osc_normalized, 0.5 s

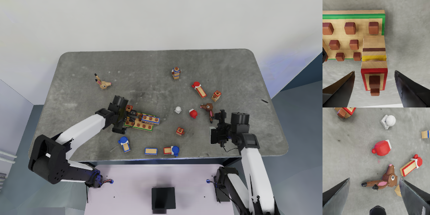R 240 -256 139, 57 31 -76, 80 3 61, 65. L 330 170 81, 50 -10 -86, 21 98 1, 53. Camera -90 -9 918, 48 0 -88, 0 -100 0

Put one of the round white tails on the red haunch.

[0.249, 0.261, -0.122, -0.244, 0.202, 0.313, -0.38, -0.146, 0.029, 0.247, -0.003, -0.007, 0.000, -0.22]
